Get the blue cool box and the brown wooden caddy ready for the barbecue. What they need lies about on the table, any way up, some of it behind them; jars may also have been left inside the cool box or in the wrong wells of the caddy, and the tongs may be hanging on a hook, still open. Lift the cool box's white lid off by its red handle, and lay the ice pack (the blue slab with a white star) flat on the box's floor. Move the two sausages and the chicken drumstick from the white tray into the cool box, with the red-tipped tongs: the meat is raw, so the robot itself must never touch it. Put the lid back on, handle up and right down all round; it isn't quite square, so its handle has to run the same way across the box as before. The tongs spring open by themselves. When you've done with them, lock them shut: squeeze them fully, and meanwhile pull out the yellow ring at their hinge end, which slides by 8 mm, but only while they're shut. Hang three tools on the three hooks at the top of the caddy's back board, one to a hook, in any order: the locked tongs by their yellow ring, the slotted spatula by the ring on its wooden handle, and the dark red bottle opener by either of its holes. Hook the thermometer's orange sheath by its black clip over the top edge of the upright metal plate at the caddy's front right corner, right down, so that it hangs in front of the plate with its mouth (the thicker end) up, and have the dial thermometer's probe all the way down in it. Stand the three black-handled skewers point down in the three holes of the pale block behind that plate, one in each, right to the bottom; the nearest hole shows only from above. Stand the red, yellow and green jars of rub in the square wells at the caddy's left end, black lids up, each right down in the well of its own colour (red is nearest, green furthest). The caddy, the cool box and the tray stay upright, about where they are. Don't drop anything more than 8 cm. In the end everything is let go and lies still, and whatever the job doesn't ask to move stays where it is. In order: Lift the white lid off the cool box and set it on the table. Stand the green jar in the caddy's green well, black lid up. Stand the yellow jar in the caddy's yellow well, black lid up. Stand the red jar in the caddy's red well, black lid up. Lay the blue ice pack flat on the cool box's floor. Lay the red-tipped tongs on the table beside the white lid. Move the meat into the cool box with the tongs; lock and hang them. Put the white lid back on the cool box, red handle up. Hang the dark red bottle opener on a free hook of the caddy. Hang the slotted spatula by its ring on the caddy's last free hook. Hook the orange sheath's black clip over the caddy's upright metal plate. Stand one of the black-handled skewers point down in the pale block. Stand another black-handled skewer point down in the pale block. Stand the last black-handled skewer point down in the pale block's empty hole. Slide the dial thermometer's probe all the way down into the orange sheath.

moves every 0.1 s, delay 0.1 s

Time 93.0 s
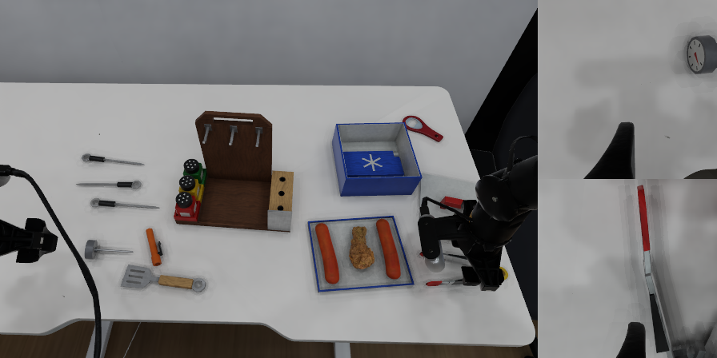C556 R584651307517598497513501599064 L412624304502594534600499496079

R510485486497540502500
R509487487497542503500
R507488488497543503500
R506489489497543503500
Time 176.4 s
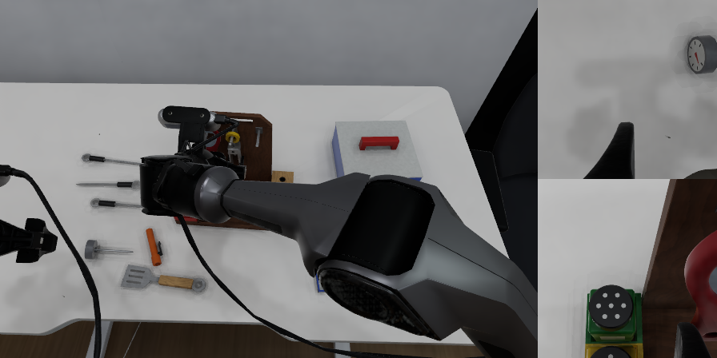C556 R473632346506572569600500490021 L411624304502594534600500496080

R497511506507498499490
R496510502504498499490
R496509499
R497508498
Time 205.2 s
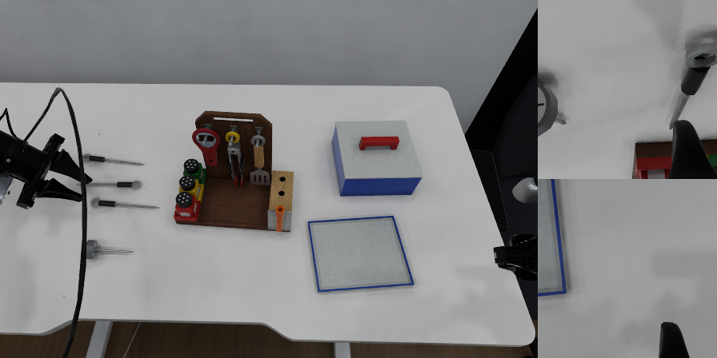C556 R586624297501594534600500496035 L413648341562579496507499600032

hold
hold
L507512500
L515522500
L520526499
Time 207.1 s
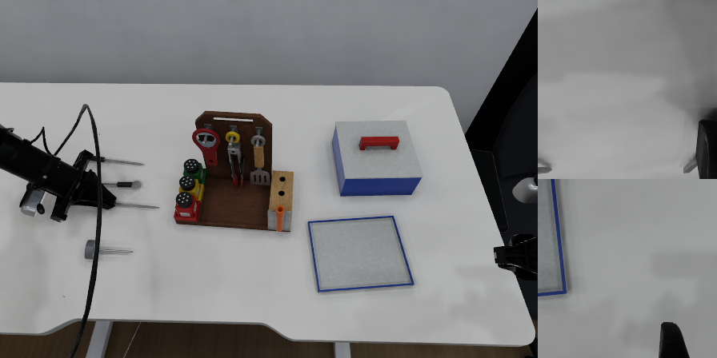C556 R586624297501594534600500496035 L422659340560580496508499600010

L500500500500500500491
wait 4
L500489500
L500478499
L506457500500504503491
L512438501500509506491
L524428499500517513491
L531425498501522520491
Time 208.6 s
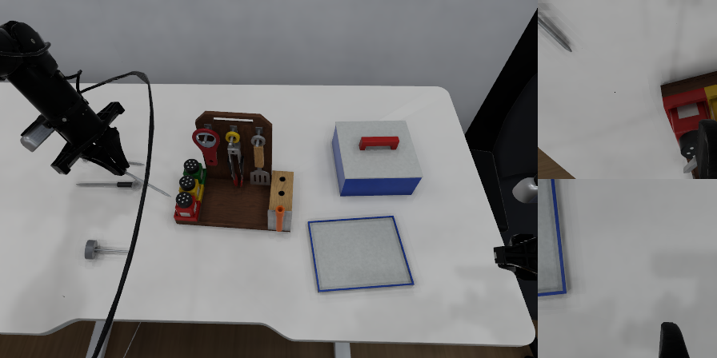C556 R586624297501594534600500496035 L438629340529594484543502590010

L545472501513525527491
L548473503516525526491
L553473504519525523491
L557471504522525521491
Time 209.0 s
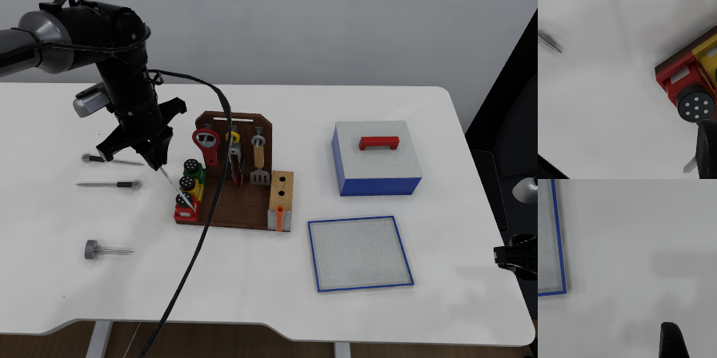C556 R586624297501594534600500496035 L456623339497600493569507572010

L561471504525524519491
L564471504527524517491
L566473505530522514491
L568474507532522511491
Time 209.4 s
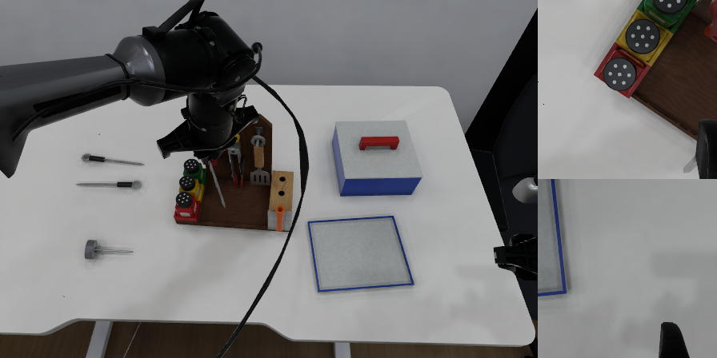C556 R586624297501594534600500496035 L478616337479595523587508548010

L563483517534519509491
L559490527536518507491
L546507535533515504491
L538520539530514503491
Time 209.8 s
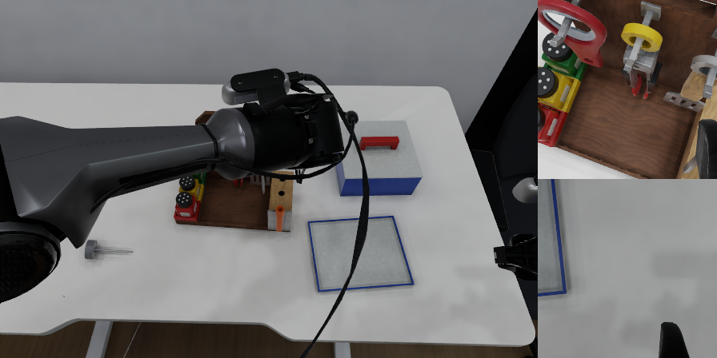C556 R586624297501594534600500496035 L499615340480578559596504527010

L521524531520509501491
L508524521511504500491
L501510512505500499491
L498499509503499498491
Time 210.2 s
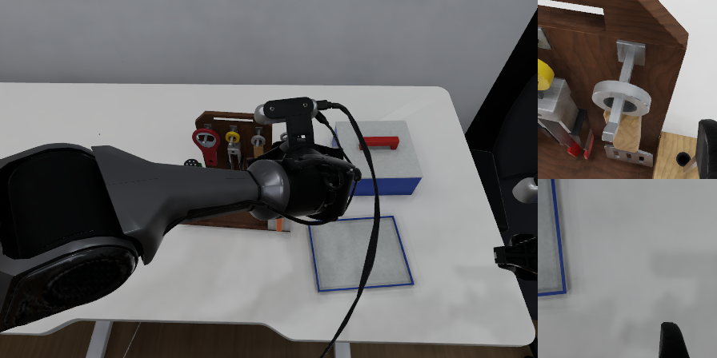C556 R586624297501594534600500496035 L507626347486566574599502516010

L497493508503499499491
L497491507503499499491
L497491507503499499491
L497491506503499499491
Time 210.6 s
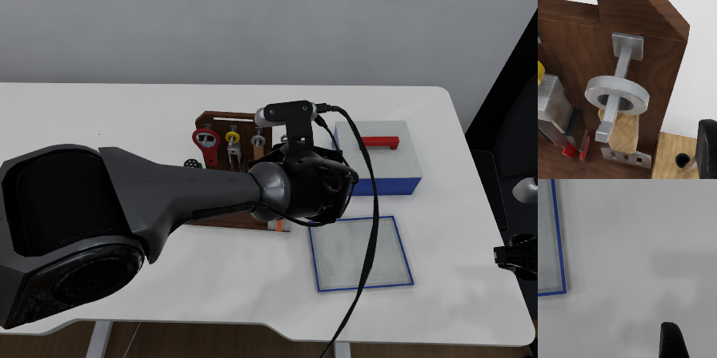C556 R586624297501594534600500496035 L507627348487566574599501516010

L497492505503499499491
L498494503
L499494502
L500495501
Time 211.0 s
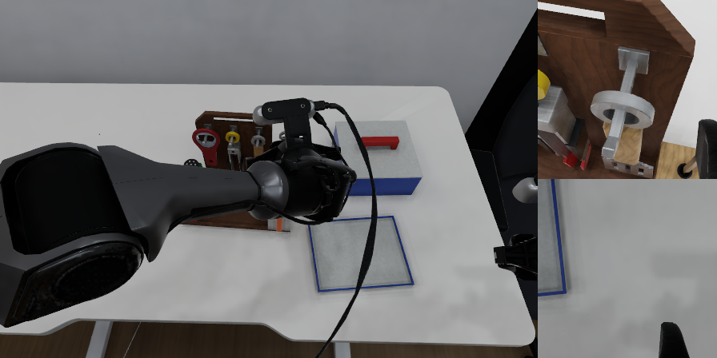C556 R586624297501594534600500496035 L507626349487564575599501517010

L500497501
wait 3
L501502499
L502504497
L502504497
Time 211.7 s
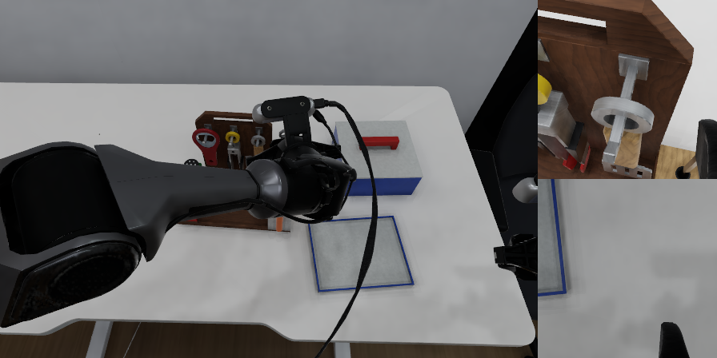C556 R586624297501594534600500496035 L507625349487564576599500517010

L502505497
L502505497
L502506497
L502507497
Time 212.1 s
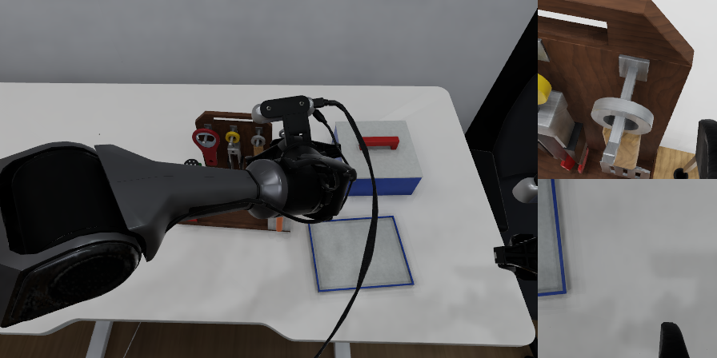C556 R586624297501594534600500496035 L507625349487564576598499518010

L501508497
L501510498
L500512499
L500514499
L500516499
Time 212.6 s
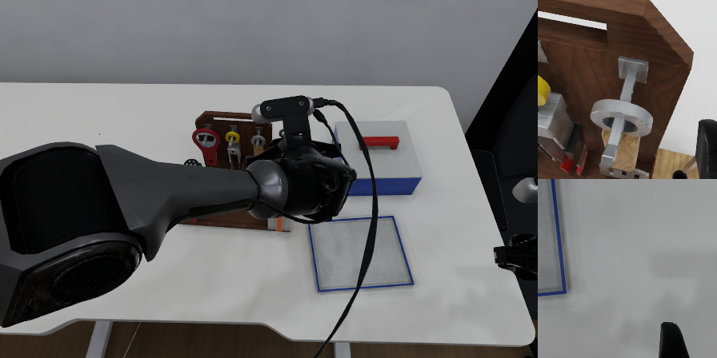C556 R586624297501594534600500496035 L507625350487563577598498518010

L500514499
L500512499
L501511498
L501510498
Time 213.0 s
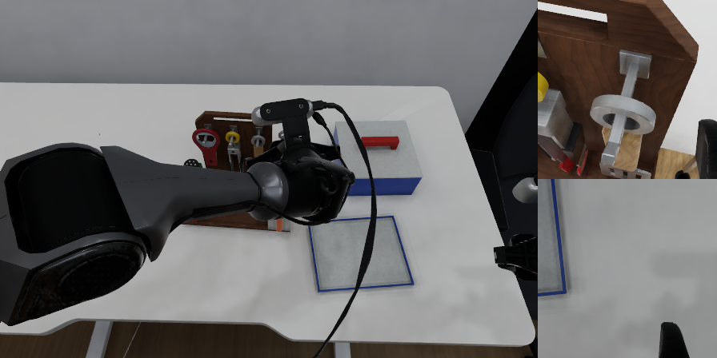C556 R586624297501594534600500496035 L506627350487563577598499518010

L501510498
L501508498
L500505499
L500505499
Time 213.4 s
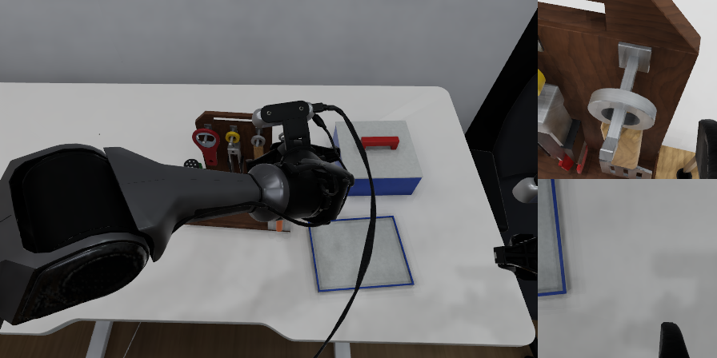C556 R586624297501594534600500496035 L507628350487563576598499518010

L500505499
L500504499
L500504499
L500504499
L500504499
L500504499
L500503499
L499503499
L499503499
L499503500
L499502500
L499493502
L500489501
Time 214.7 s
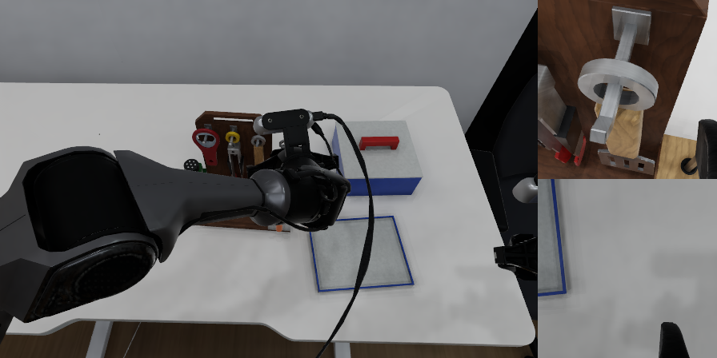C556 R586624297501594534600500496035 L507632349487565575599501516010

L500489501
L500496501
L500503501
L500508501
L500512501
L500511501
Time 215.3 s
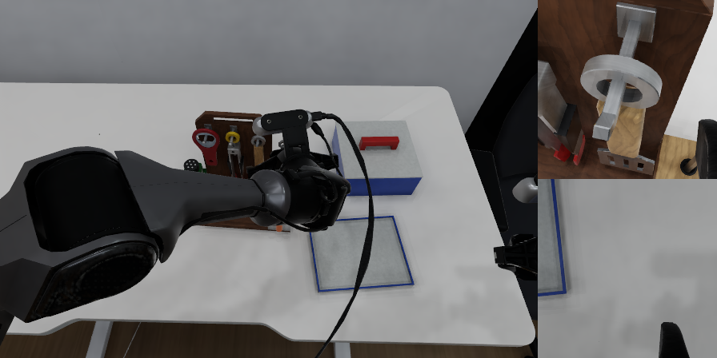C556 R586624297501594534600500496035 L506632349487564575598499518010

L501507501
L501504501500502501517
L501503501500502501517
L501503501500502501512
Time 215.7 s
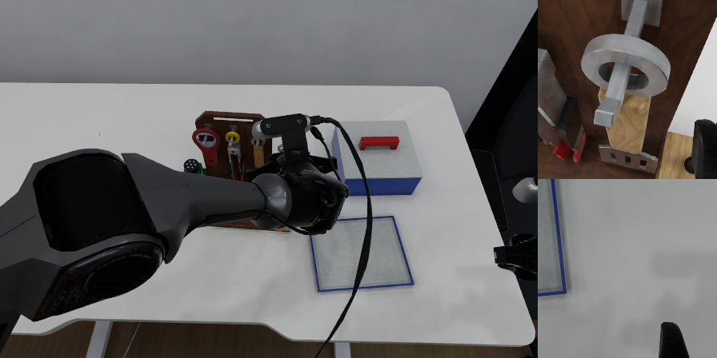C556 R586624297501594534600500496035 L506634349486564575598500518019

L502503501
L502502501
L501502500
hold
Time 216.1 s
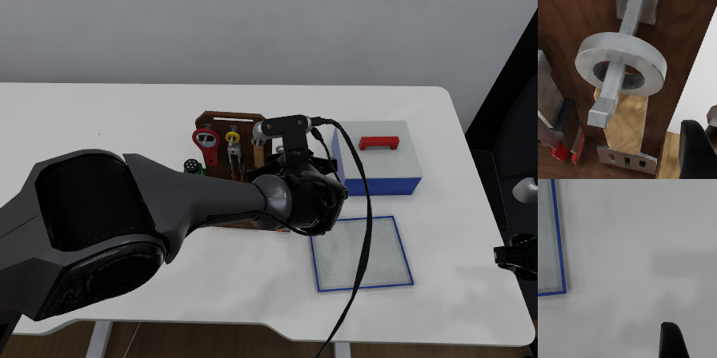C556 R586624297501594534600500496035 L507634349487564576599500517026

hold
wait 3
L502493491
L505486482
L491477475498503506500
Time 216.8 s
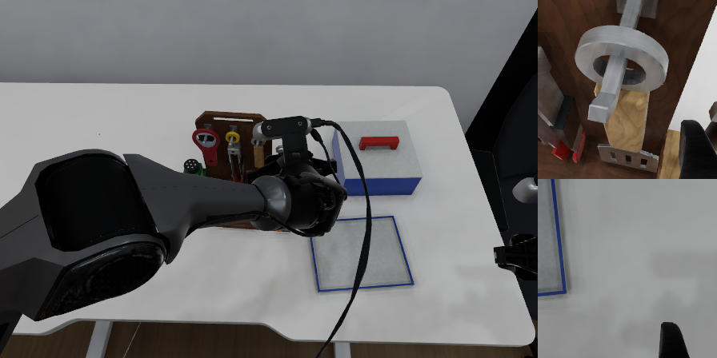C556 R586624297501594534600500496035 L506635348487564576599501516026

L477468471495504511500
L449477478490507519500
L430489485486509525500
L420500488483511528500
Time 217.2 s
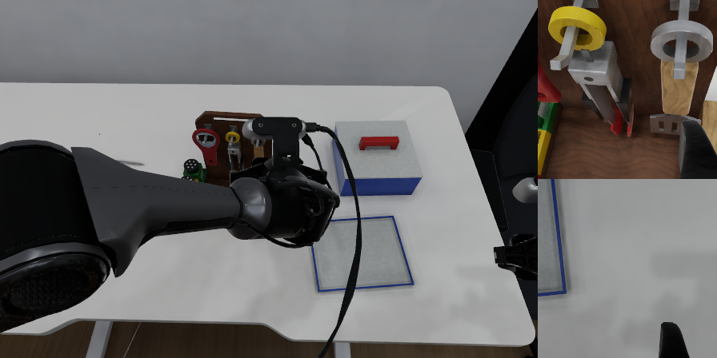C556 R586624297501594534600500496035 L497628340483567572598517508026

L418506489480512528500
L424507489478513526500
L430508489476514525500
L436508491474516524500
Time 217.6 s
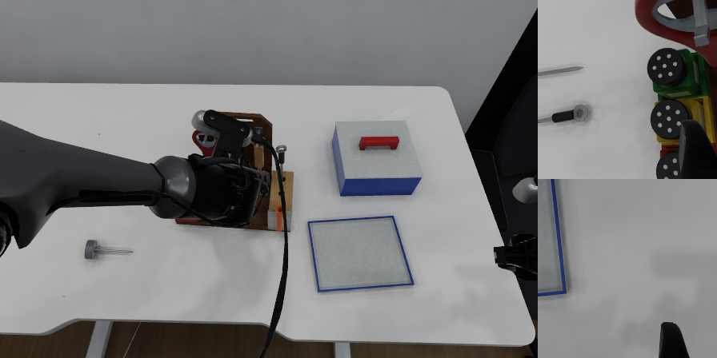C556 R586624297501594534600500496035 L469630338468573560587548488026

L440509492472516522500
L446509493471517519507
L450508494470517516507
L457507495470518513500
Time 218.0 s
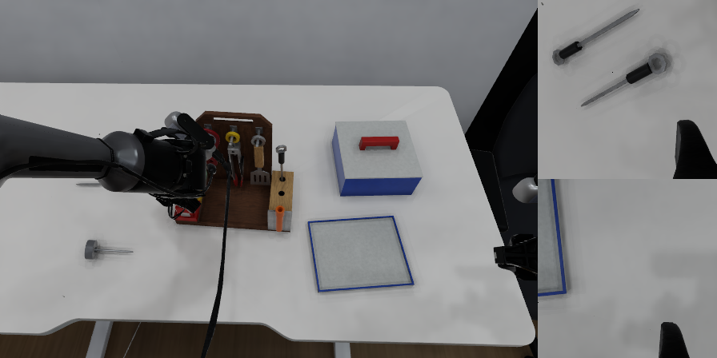C556 R586624297501594534600500496035 L448634337456579543566560455030

L462506497470518510500
L470505501471519507500
L475504505472520504500
L481506510473521502500
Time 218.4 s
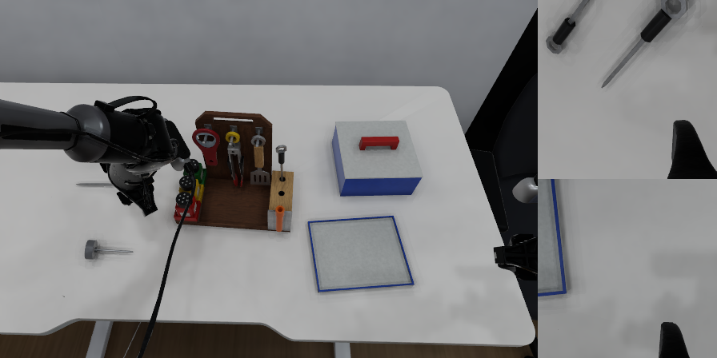C556 R586624297501594534600500496035 L435637337453585525546548425032

L486506513474521500500
L494506519475522496500
L499506524476523494500
L502509527478525491500
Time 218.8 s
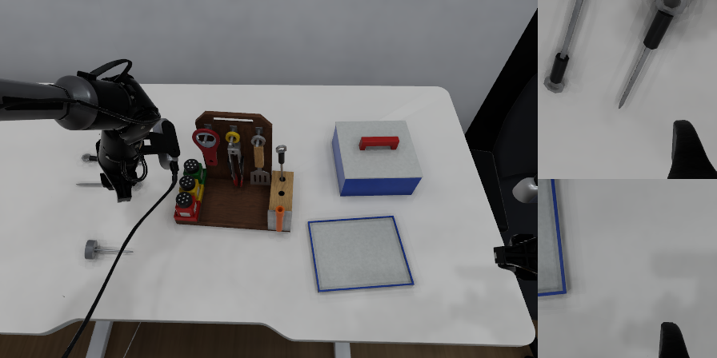C556 R586624297501594534600500496035 L430639343457590511524524406032

L504511528480527489500
L501517519486520491500
L498522511491513493500
L499517503495505496500
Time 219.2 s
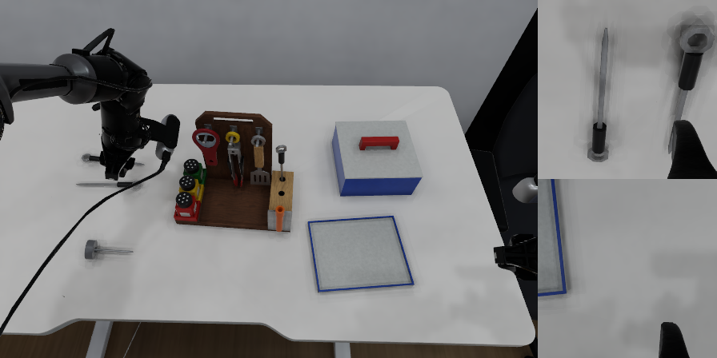C556 R586624297501594534600500496035 L429644351467594502499502400032

L502508503499502497500
L505501504
L505498504
L505498503
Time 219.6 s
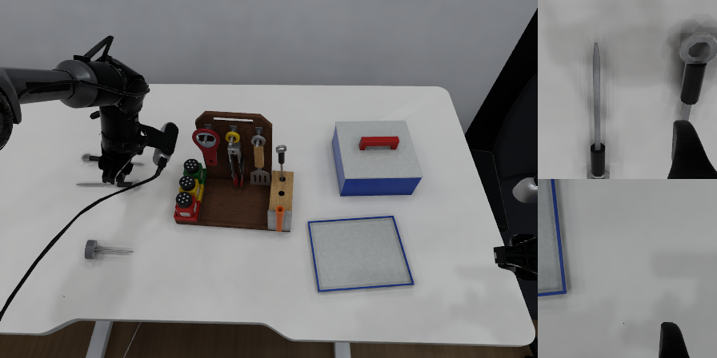C556 R586624297501594534600500496035 L428647351468595500496499400032

L505498503
L504498503
L503498503
L502499502
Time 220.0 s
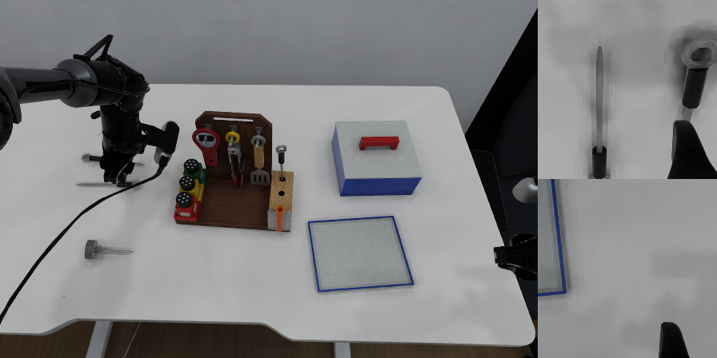C556 R586624297501594534600500496035 L429647352469595501496499400032

hold
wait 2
L497512500499500501500
L493524500
L491531500
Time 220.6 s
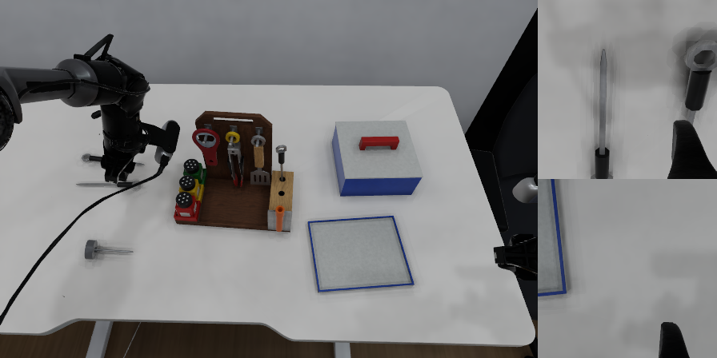C556 R586624297501594534600500496035 L429649352470595501496499400032

L488533499
L488527498
L489523496
L491515495
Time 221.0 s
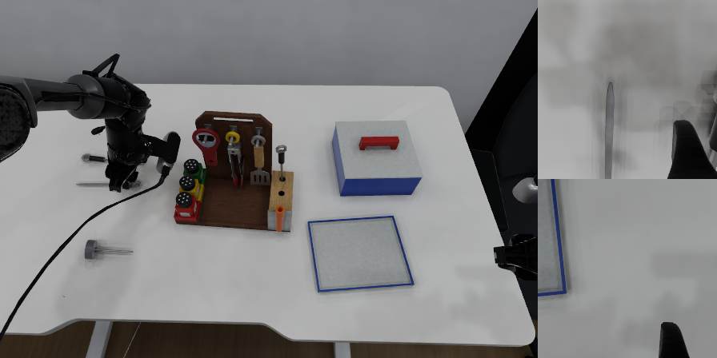C556 R586624297501594534600500496035 L427657353471596502496500400032

L493509495
L495505495
L495504495
L495504495
L495505495
L496504495498499501468
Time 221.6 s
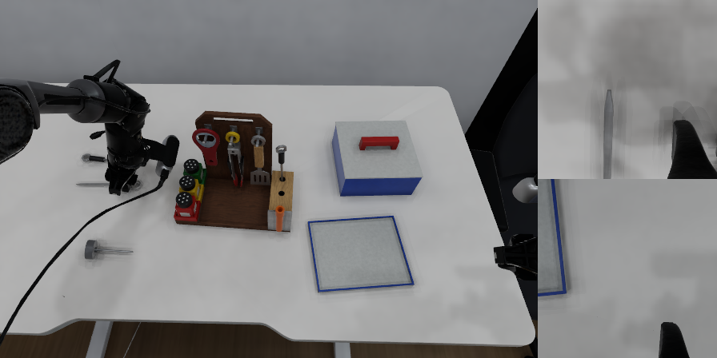C556 R586624297501594534600500496035 L426659353470595501496500400032

L497503496498500501468
L499501498499500500482
L499500498499500500491
L499500498499500500491
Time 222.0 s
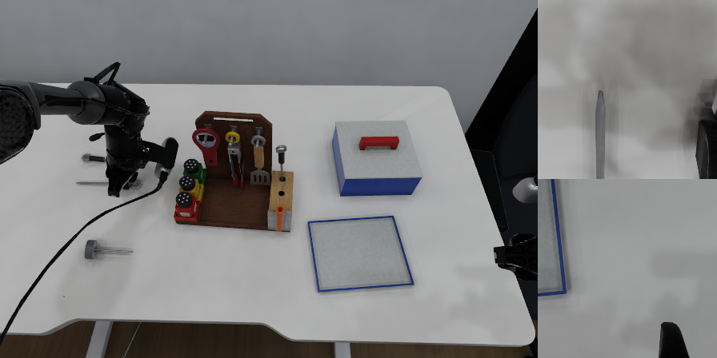C556 R586624297501594534600500496035 L426660353470595501496499400010

L499500498499500500491
L500500499
L500500498
L500500499
L500501499
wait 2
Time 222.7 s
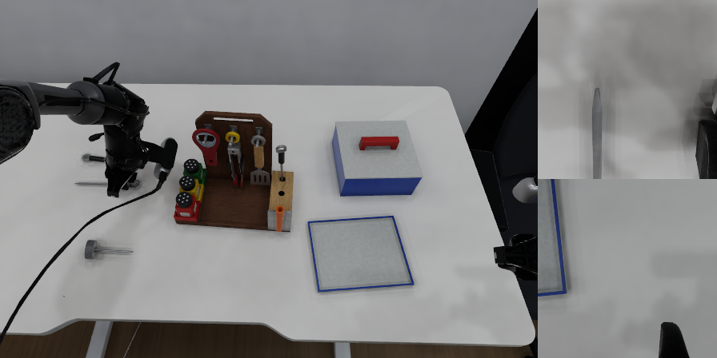C556 R586624297501594534600500496035 L425660352470595500496499400010

hold
L501489500
L502478500
L511463494504499496491
L521450490509498492491
L537455475515494485491
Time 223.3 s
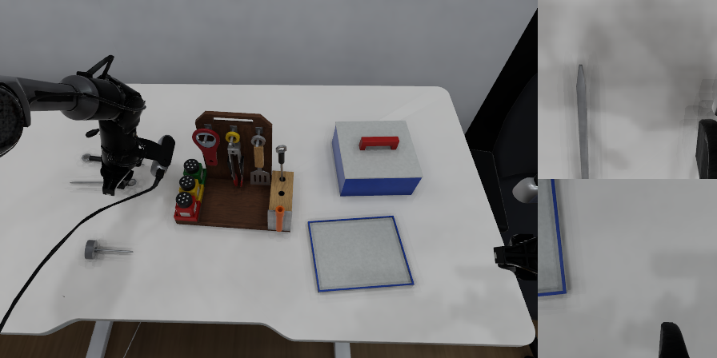C556 R586624297501594534600500496035 L425654350470595499497498400010

L549466465520491479491
L559477462523488474491
L564482464524486471491
L570484473523484469491
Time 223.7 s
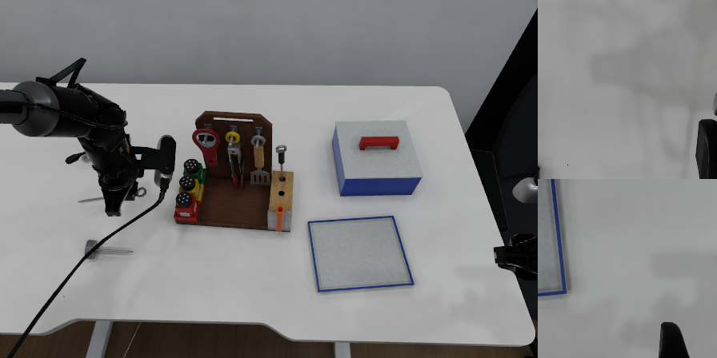C556 R586624297501594534600500496035 L438644335490599512508513401010

L574484481522483468491
L576481491520482467491
L577478498519482466491
L574472508518482465491
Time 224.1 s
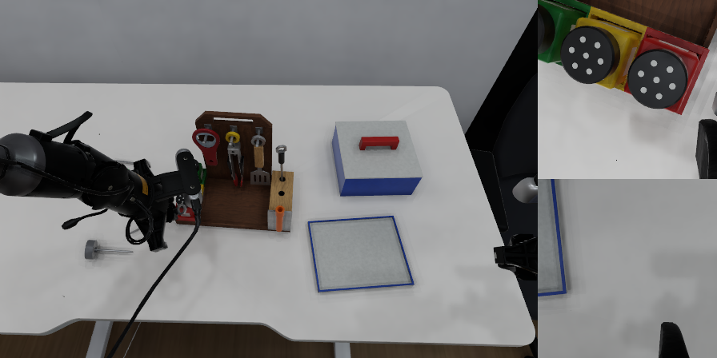C556 R586624297501594534600500496035 L460642325517593531531525408010

L570467516518482465491
L565462524518482465491
L562460528517482465491
L558458531516482465491
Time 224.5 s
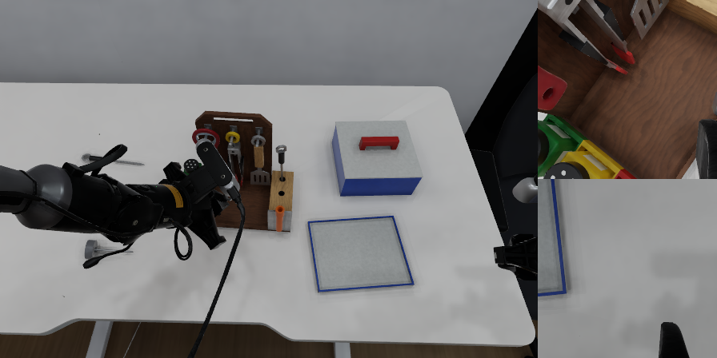C556 R586624297501594534600500496035 L482634328540576551557523421010

L556453535517483464491
L552454534517484464491
L548457532517484464491
L532477523513489474491
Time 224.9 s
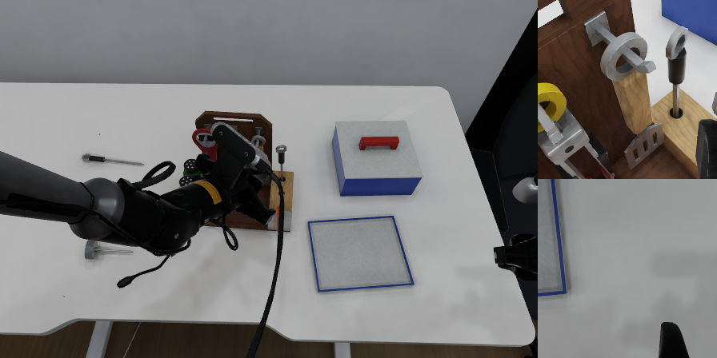C556 R586624297501594534600500496035 L499625336552551569576510436010

L518494516509493484491
L508498510505497492491
L506493506504499494491
L506490504503499495491
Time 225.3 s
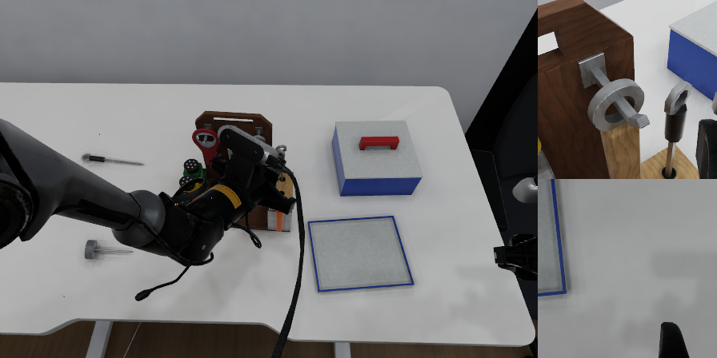C556 R586624297501594534600500496035 L504626341552539576582502442010

L505489503503499496491
L505490503503500496491
L506490503503500496491
L505490502503500497491
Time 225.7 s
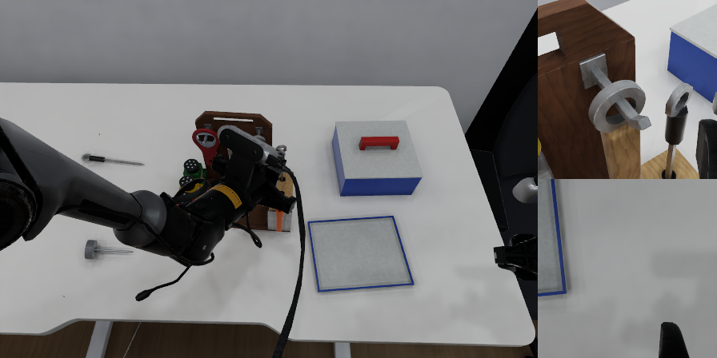C556 R586624297501594534600500496035 L504625341552538576582501443010

L504492501503500498491
L503494500
L501496501
L500498501
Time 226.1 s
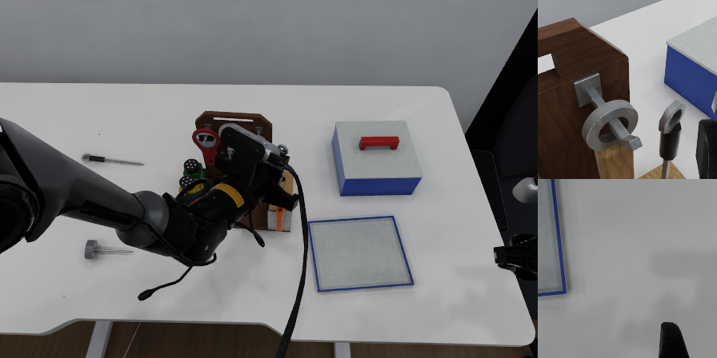C556 R586624297501594534600500496035 L506624341553535577582501443010

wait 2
L500502500501500499491
L501505500502500498491
L501506500
L501506499
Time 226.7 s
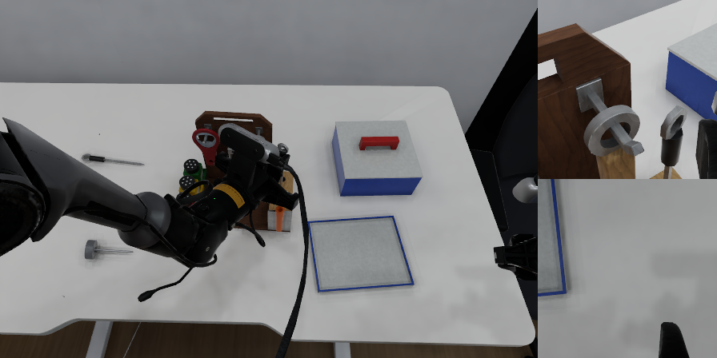C556 R586624297501594534600500496036 L506624342553533578582501443010

L501504498
L501503498
L501504498
L501505498
L501507499
